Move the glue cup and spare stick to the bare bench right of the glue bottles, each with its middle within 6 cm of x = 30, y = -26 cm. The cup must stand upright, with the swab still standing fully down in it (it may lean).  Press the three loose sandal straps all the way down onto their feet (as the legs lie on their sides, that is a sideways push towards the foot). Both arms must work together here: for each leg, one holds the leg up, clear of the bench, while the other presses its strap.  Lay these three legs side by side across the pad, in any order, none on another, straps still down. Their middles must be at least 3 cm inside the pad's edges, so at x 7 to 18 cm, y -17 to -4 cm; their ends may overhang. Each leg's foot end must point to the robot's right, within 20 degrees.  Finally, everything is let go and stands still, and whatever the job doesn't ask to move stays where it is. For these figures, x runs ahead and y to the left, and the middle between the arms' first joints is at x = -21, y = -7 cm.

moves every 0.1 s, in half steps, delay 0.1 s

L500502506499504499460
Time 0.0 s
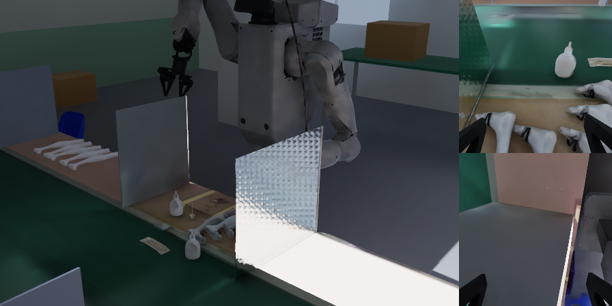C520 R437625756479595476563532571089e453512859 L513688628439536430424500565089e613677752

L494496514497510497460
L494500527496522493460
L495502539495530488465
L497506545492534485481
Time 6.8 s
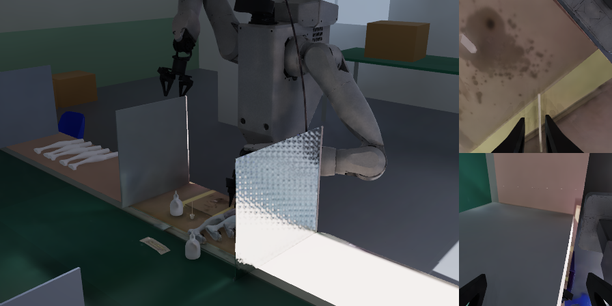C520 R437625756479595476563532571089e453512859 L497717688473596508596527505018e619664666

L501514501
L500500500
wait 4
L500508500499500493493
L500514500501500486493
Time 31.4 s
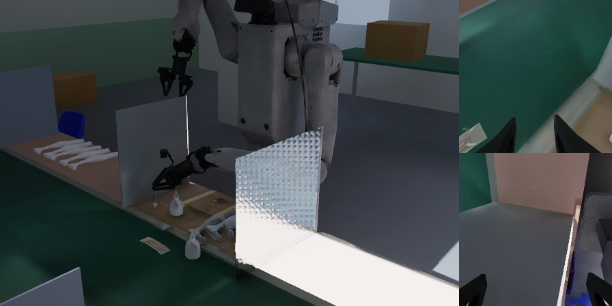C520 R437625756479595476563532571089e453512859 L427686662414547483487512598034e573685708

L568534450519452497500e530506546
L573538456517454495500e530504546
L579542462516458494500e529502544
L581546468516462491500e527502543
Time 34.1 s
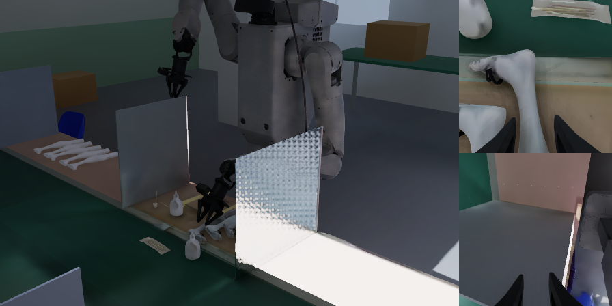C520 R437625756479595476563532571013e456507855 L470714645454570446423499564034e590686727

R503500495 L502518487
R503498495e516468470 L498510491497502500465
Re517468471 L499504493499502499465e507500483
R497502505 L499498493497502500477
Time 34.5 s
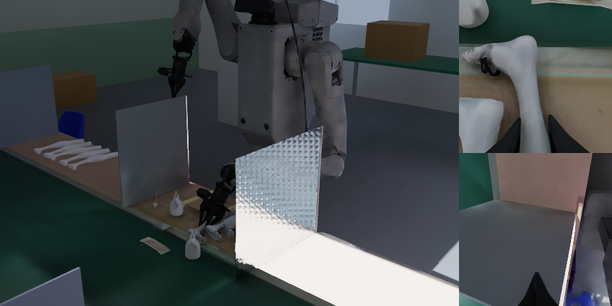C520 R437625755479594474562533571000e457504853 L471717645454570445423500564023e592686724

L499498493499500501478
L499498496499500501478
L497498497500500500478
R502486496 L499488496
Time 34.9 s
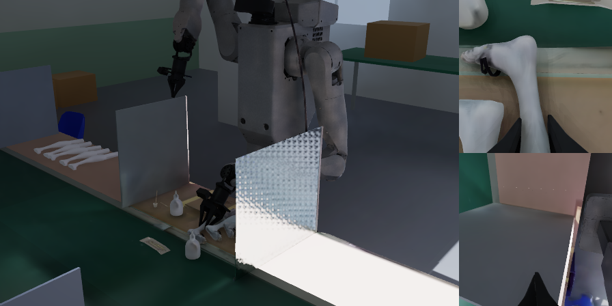C520 R436625756478595475562533571000e459501850 L471717644454570445424500565023e593686723

R500470492 L497476497
R501448477501498499500e546466486 L499452501497502500490
R501428462500496500500e552462480 L500430506496506501490e512500481
R500450467501494501500 L500442508496508504490e521498473
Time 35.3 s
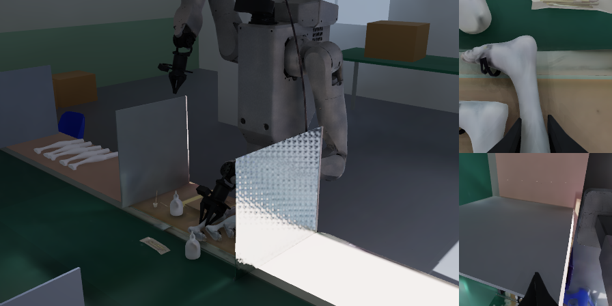C520 R438618752481595475562531572000e462499850 L471712645454570446424501565023e593686722

R506478473501494501500 L501468504494508503490
R514494477501492499500 L507486502494506500490
R516496475503492497500 L505490509496508501490
R513496475503492497500e490488471 L504486513496510501490e532494466
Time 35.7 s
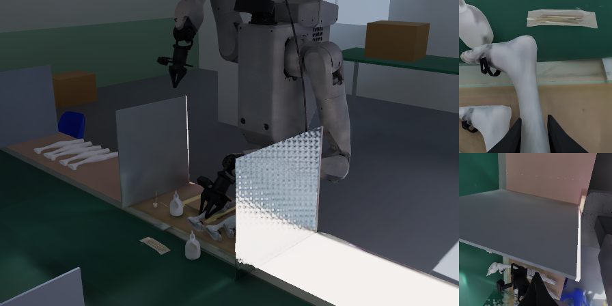C520 R440612746482595476557530576000e464495845 L471706646450568447428502570023e597685718

R510494475503492497500e490486471 L507484510494508500490e532494461
R510496481503494497500 L507488505494506500490
R511498479501494499500 L504484499494506503490
R514502477503492497500 L501486504494508503490
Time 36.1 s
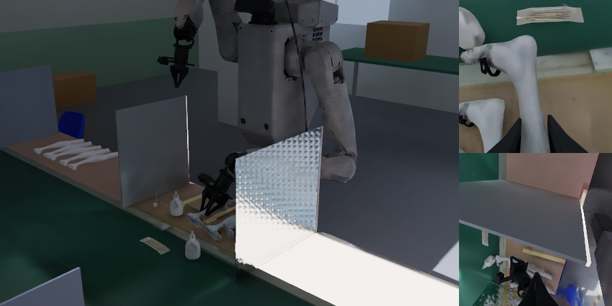C520 R442611741484596476554529579000e462494841 L472705649447567448432503573023e602684713

R514504477503492497500 L502490509493510501490e529490461
R513504475503492497500 L504492510494510500490e531488456
R514502474503492497500 L505490506496510501490
R514502474503492497500 L506488500494508503490
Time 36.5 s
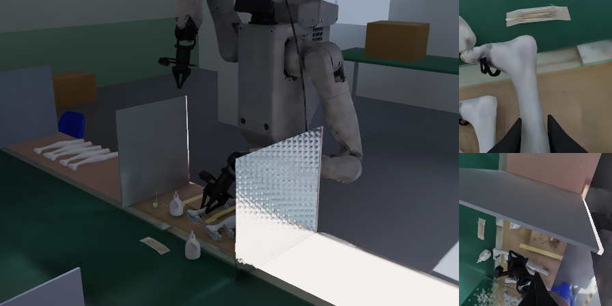C520 R446611736487596476549527583000e458493835 L472704652444566450437505578023e607683708

R514504477503492497500 L502490509494508503490
R511504479503492497500 L502492511493508501490e523488463
R511508479503494497500 L502492511494508503490e525486456
R510512478503494497500 L504490504493510501490
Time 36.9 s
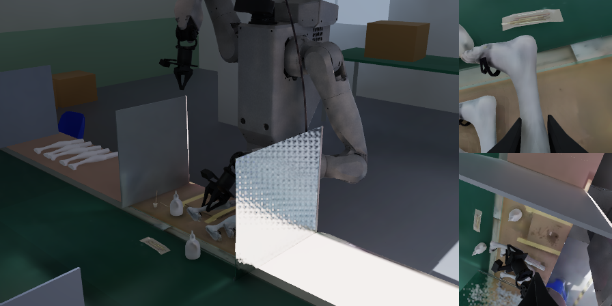C520 R449612731490597477545525586000e454492829 L472704656439564453443506582023e611681702

R511514477503494497500 L504486499493510501490
R510514475503494497500 L503488506493510501490
R510514475504494499500 L502490511494510503490
R510516475504494499500 L504492513494510503490e522482459
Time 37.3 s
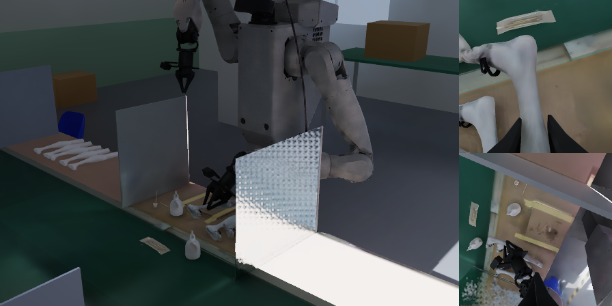C520 R451614727492597478541523588000e451491822 L473703656437562454447509584023e615678696

R511516477503492497500 L504490510494510503490e521480454
R506510486 L503488500494506503490
R504514486503498497500 L502486496493504501490
R504518483504498499500 L501490507494508503490
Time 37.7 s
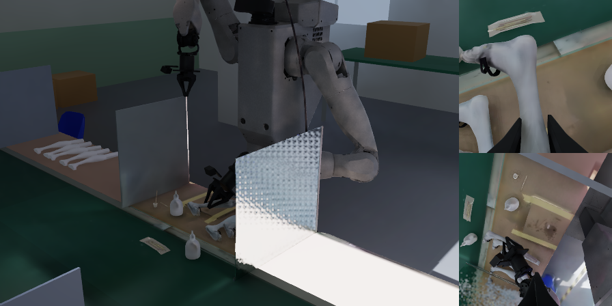C520 R453616723495598480538521590000e448491815 L474702658434560456452511587023e618675690

R503524479504496499500 L501490513494510503490e515484468
R504526483 L504492507493510501490e515482465
R504526480501496499500 L503490503493508501490
R507524481503496497500 L501486504494508503490
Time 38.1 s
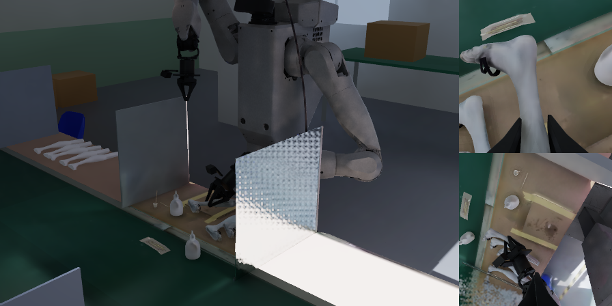C520 R454620719496598481536519591000e445491807 L474702661431559458458514590023e621673686

R505526482504496499500 L501488510494510503490
R504522483 L502492511496510501490
R505522485504496499500 L501490507496508501490
R505524482 L500488508494508503490
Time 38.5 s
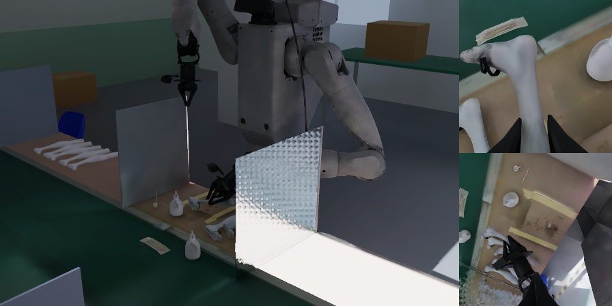C520 R455624715497598483534517592000e442492799 L475702664428558461463516592022e623671683

R504526480503496497500 L499488511494508503490e507484472
R505526482504496496500 L501490510494510503490e507484469
R505524482 L501488507494510503490
R504526480503496500500 L500486503491508502490
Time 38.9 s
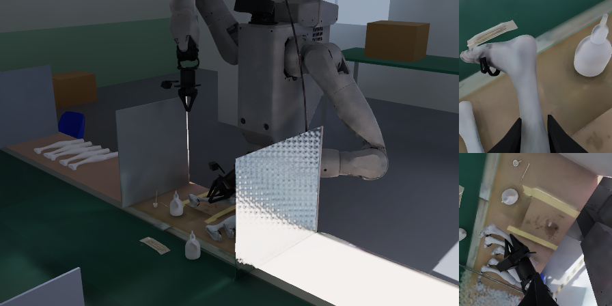C520 R456629711499599485532515594000e439494790 L475701666425556465470519594022e624669679

R505526482504496499500 L498488510494508503490
R505524482 L499492514496510501490
R505524482503496497500 L499490511496508501490
R505524482 L498488510494508503490
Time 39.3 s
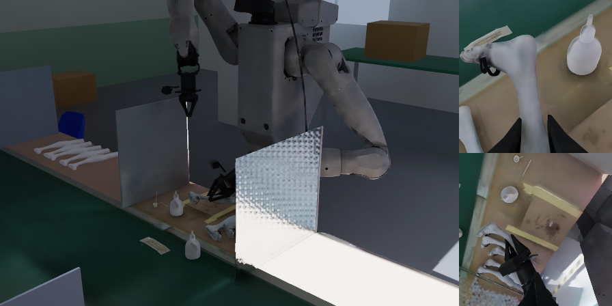C520 R457633708500599486530513594000e437496783 L475700669423555467475521595022e625667677

R504526480504496499500 L496488514494510503490
R505526482 L496488514493510501490
R507526481503496500500 L495490512493510501490
R507526481504496499500 L495488512494510503490
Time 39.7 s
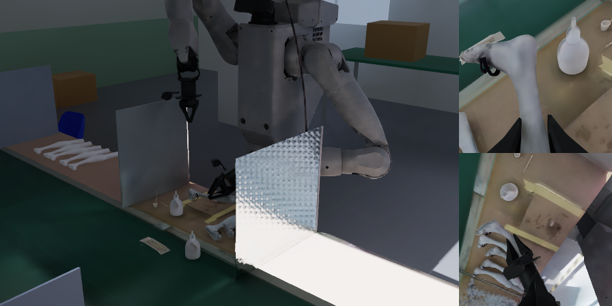C520 R458637704501599488528511595000e436498776 L475699672421554470481524595022e626666675

R505526482 L497488511496508501490
R505524482503496500500 L498490513496508501490
R507524483506496500500 L496490514493508501490
R508524482506498500500 L496490514493510501490
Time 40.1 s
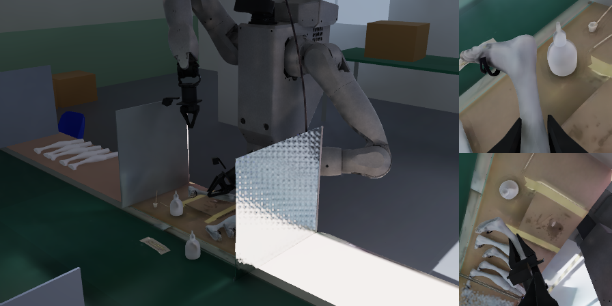C520 R459642700502600491526508596000e435501767 L474699675419552474487527595022e626664672

R507526481504498502500 L496490514496510501490
R508526482504498502500 L497490511496508501490
R508526482504498502500 L497488511493508501490
R508526482506498500500 L495488512494510503490
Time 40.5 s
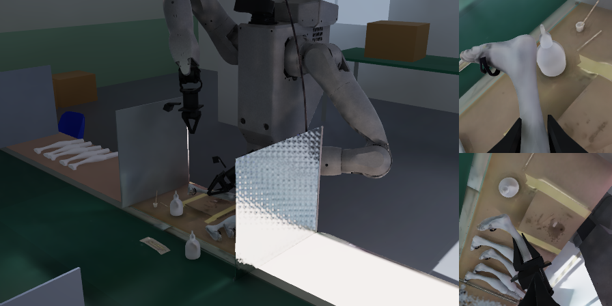C520 R460646697502600493525506597000e435504760 L474698678418552477492529595022e625664671

R507526483506498500500 L495490515494510503490
R507524483504498502500 L497490511494508503490
R507524483505498503500 L495488512496508501490
R507526483505498503500 L495488515496510501490
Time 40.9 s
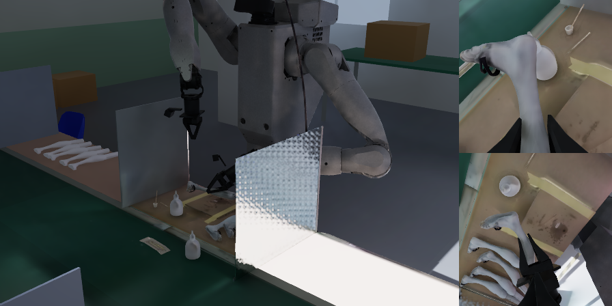C520 R461650693501600496524504597000e436507753 L473697681416551481498532595022e625663669

R508528482505498503500 L495488512493510501490
R508528485507498502500 L497488511493508501490
R508528485506496500500 L495488512493508501490
R508528482504498502500e528508451 L495488515496510501490
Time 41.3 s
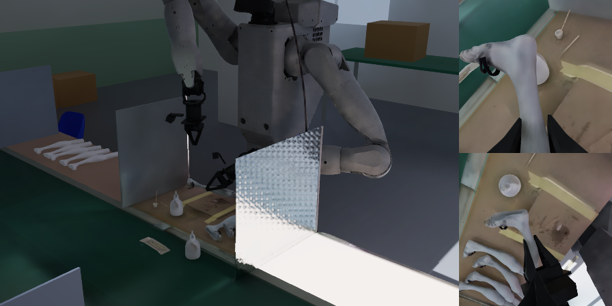C520 R462655690500600500523500597000e437510745 L472696684415550485504535593022e624662667

R509526484505498503500e534506448 L496488514496510501490
R508522485505496503500 L498490510494506503490
R505524488 L495486507496506501490
R505526493 L495484507497506500490
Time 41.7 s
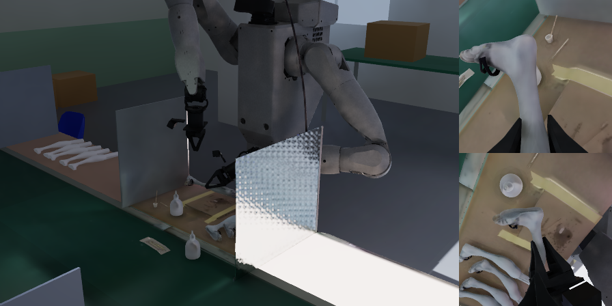C520 R464659687497600503521498598000e442512737 L472696687414550488509538592022e623661665

R505526493503500500500e516512470 L494480505496504501490
R505524493e519510470 L496482504496504501490
R506520492 L497486505
R504520496501498501500 L497486505497504503490
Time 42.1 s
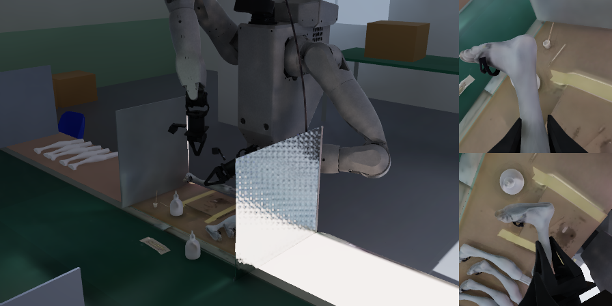C520 R465663685498600504521497598000e443514733 L471693689414550490512539591022e622661664

R502518496 L497486505
R500516494 L498488504497504500490
R502514496 L498488504
R501514499503498500500 L496488501
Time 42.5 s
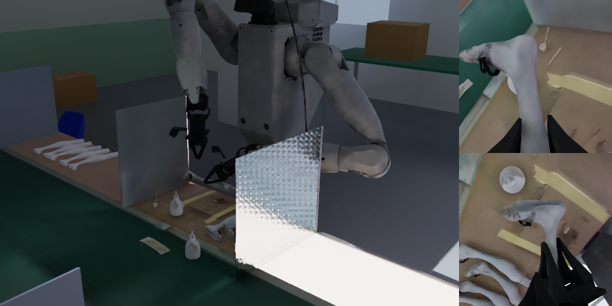C520 R466666684498600504520497598000e443517730 L471692690414550492515539591022e622660663

R500512497 L497490503
R500512497 L497490503499502501490e495494488
R501512499 L497486503e494494487
R500512500 L495484497
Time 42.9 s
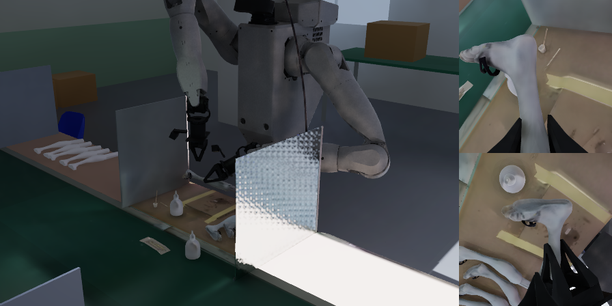C520 R466668684498600505520496598000e444518728 L470691691414550493516540590022e621660662

R500512500 L496484496
R500512500 L497486497
R500512500 L497486500
R500512500 L496486498
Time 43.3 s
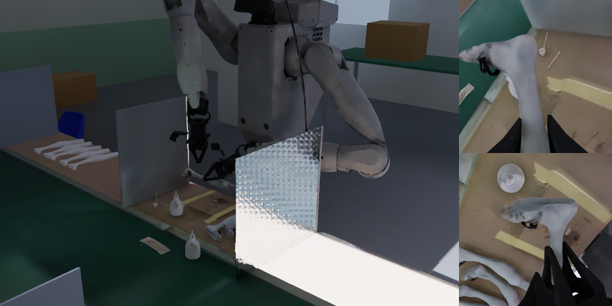C520 R466670684498600505520495598000e443520727 L470689691414550493516540590022e621660661

R500512500 L497486500
R500512500 L497486500499502501490
R499508499 L497488500
R499506499 L497490500
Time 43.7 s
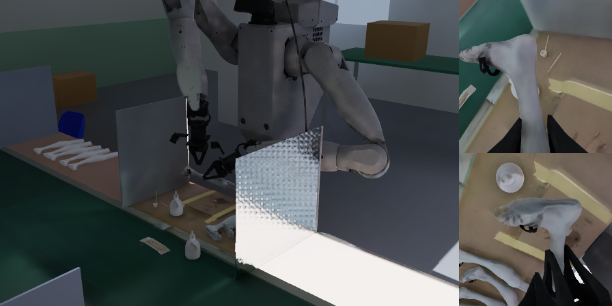C520 R466672684499600505520495598000e443521726 L469688691413549493516541590022e620660661

L500494500
hold
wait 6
R494510503
R487520504
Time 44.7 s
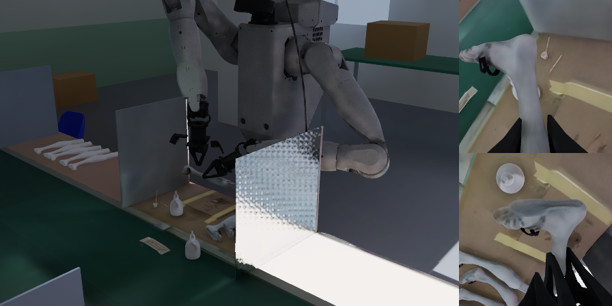C520 R466672684498600505520496598000e443522726 L469687691413549493516541590022e620659661

R484526506
R486526505
R493518501
R493518498
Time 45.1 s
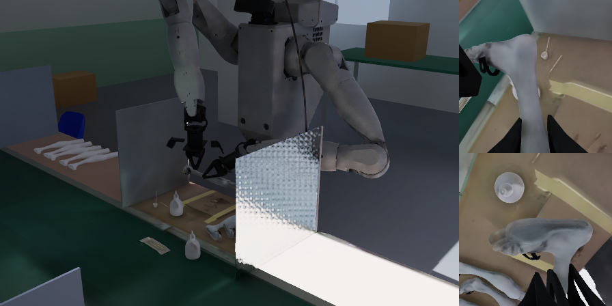C520 R463677684497600505520495598000e441525724 L469687691413549493516541590022e620659661

R490522495
R484514501
R480504507e503498500
R475496509e503490506
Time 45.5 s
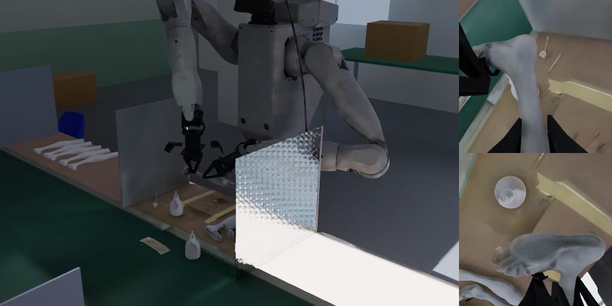C520 R461680684499600505520495598000e440528723 L470687691414550494517541590022e620659661

R471494510 L499498496
R473492508 L499498496
R471490510 L499498496
R471488510501502507500
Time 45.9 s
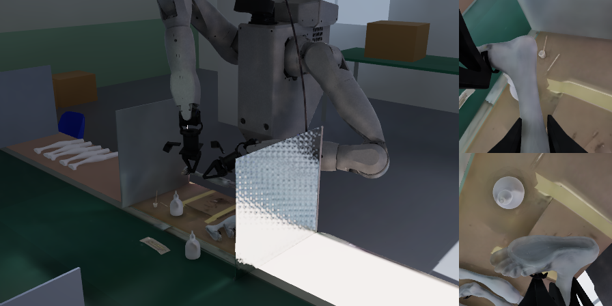C520 R460679685501600505518495598000e441526724 L470687691414550494517540590022e620659660

R471486510501502507500
R487482501
R500476494
R515462492 L501504499
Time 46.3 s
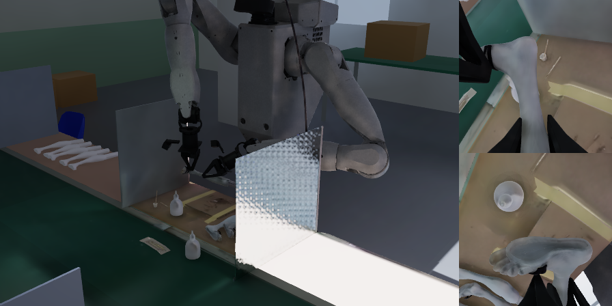C520 R459677685499600505519495598000e442524725 L469686691413549494516541590022e620659660

R527450492 L501506501
R522464494 L501504504
R507484496 L501502504
hold
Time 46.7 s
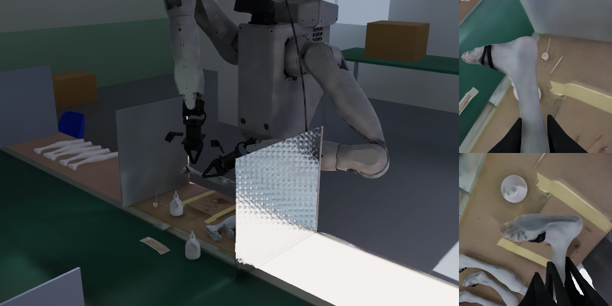C520 R462670683497600504519496598000e444519727 L469686691413549493516541590022e620659660

hold
hold
hold
L500504506501502499490
L502508511503506497490
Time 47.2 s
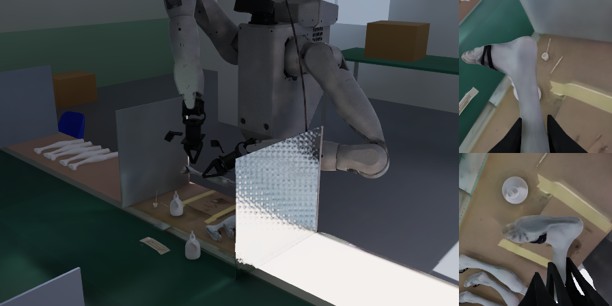C520 R461670684497600504519496598000e444519727 L469686691413549493516541590022e620659660

L506516524506516495490
L507522532509522492490
L507524534510526491490
L505526539512530489490
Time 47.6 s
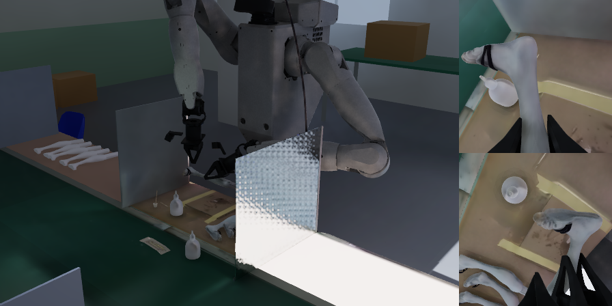C520 R461670684497600505519496598000e444519727 L471691698416554507530535589022e619658658

L504528547512532489490
L504528550512530487490
L497524556509524484490
L488520564507520483490
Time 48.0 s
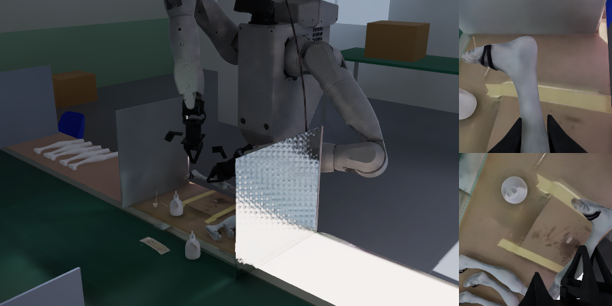C520 R461670684497600505520496598000e444519727 L474700709428562531554521582022e614657654

L485512559506516486490
L485516559505514488490
L486526556504510486490
L486524547503508489490
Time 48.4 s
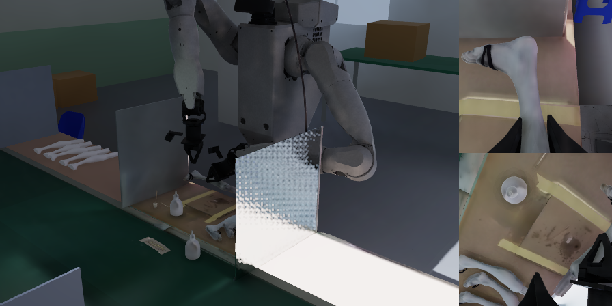C520 R461670684497600505520496598000e444519727 L472704721438568539563513577022e606660655

L489532539503508492490
L491548529503506492490
L491548514
L494540505
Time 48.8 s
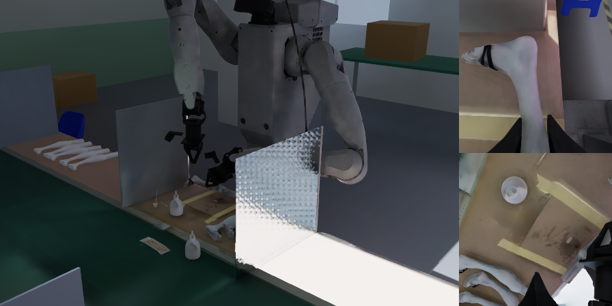C520 R461670684497600505520496598000e444519727 L472712727444571543566507574022e601663657

L497522503
L497512503
L498506504500500500514
L500504503500500500506
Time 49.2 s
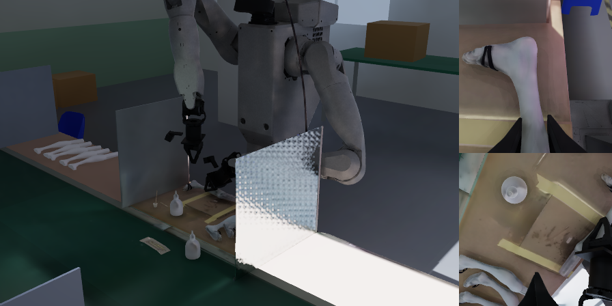C520 R461670684497600505520496598000e444519727 L471716727444571543567508574022e599664658

L501504504500500500505
L501504504
L501502504
L501502504
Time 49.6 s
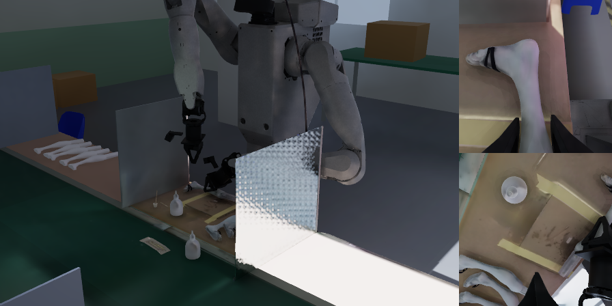C520 R461670684497600505520496598000e444519727 L471716727444571543567508574028e599664658

hold
L500486503
L500468503
L500460497501498501500
L502458493501496501500
L512468468503484500508
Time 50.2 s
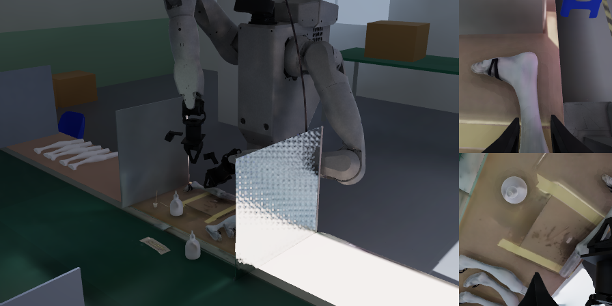C520 R461670684497600505520496598000e444519727 L470711728443570543566508575028e600664658

L520472447503472500508e555486502
L533486438506464500500
L542496439507462499500
L542498439506460500500
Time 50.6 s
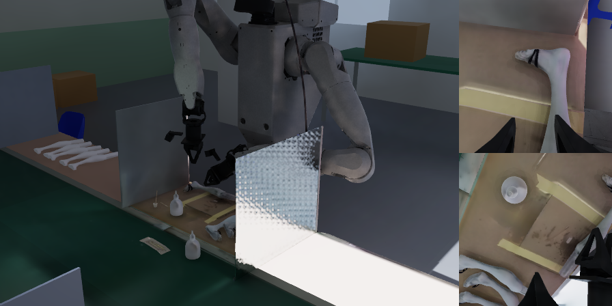C520 R461670684497600505520496598000e444519727 L473705714432568529545508589035e611663660

L542496441506460500500
L539494441508460500500
L539494441508462500500e561486523
L539496441507462502500e554486521
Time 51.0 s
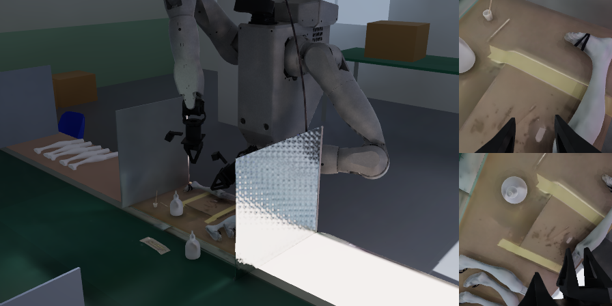C520 R461670684497600505520496598000e444519727 L478703702426566512521505598035e623662666

L537494440506462500500
L533492435504460502500
L531494451507466502500
L523498472506478500500
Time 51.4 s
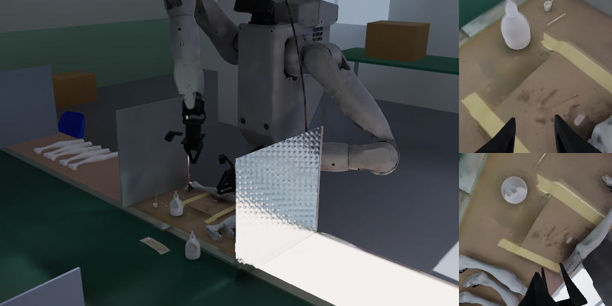C520 R461670684497600505520496598000e444519727 L484701688424564492492503600035e632660671

L520498477506482500500
L514494471504482502500
L513492470503482503500
L512496481501486501500
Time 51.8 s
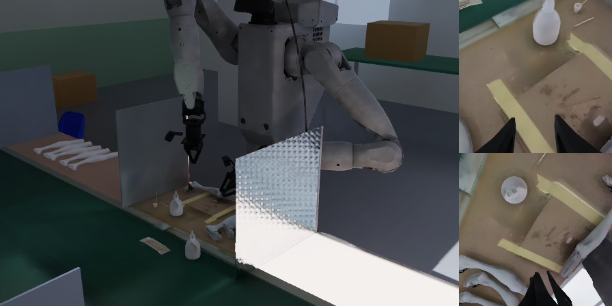C520 R461670684497600505520496598000e444519727 L487700681425564483478501598035e636660675

L511496488503488500500
L505496493503494500500
L502494493501494501500
L503494489501492501500
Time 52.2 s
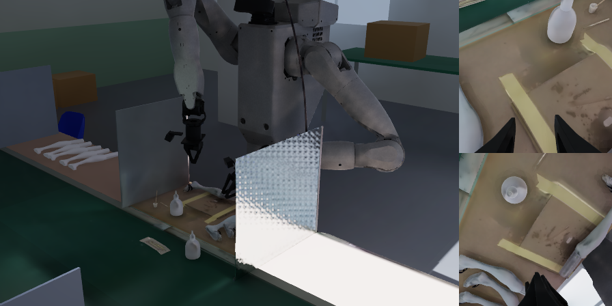C520 R461670684497600505520496598000e444519727 L489700678427564478471500596035e637660677

L505494488503492503500
L505494490503492503500
L503496492501494501500
hold
